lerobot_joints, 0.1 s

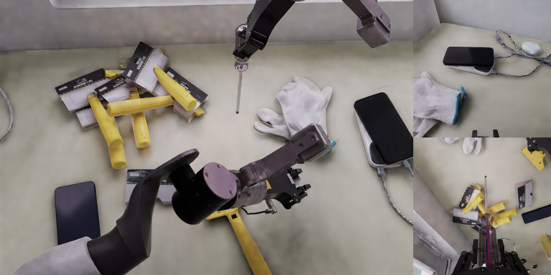R joints 120 22 -124 -70 -104 -47 -54, 510 -55 294, 7 34 -94, -95 32 4, 29. L joints -31 17 63 -99 -28 50 -11, 360 -154 68, 25 -71 -66, -94 -34 0, 26. Camera 115 30 837, 41 -3 -91, -7 -100 0
{"right_j1.pos": 120.2, "right_j2.pos": 22.2, "right_j3.pos": -124.3, "right_j4.pos": -70.1, "right_j5.pos": -103.7, "right_j6.pos": -46.8, "right_j7.pos": -54.0, "right_grip.pos": 41, "left_j1.pos": -31.1, "left_j2.pos": 16.5, "left_j3.pos": 62.7, "left_j4.pos": -98.9, "left_j5.pos": -28.1, "left_j6.pos": 49.7, "left_j7.pos": -10.9, "left_grip.pos": 36}

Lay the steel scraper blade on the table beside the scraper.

{"right_j1.pos": 120.2, "right_j2.pos": 22.2, "right_j3.pos": -124.3, "right_j4.pos": -70.1, "right_j5.pos": -103.7, "right_j6.pos": -46.8, "right_j7.pos": -54.0, "right_grip.pos": 0, "left_j1.pos": -32.1, "left_j2.pos": 12.6, "left_j3.pos": 65.6, "left_j4.pos": -96.7, "left_j5.pos": -27.3, "left_j6.pos": 49.7, "left_j7.pos": -10.8, "left_grip.pos": 32}
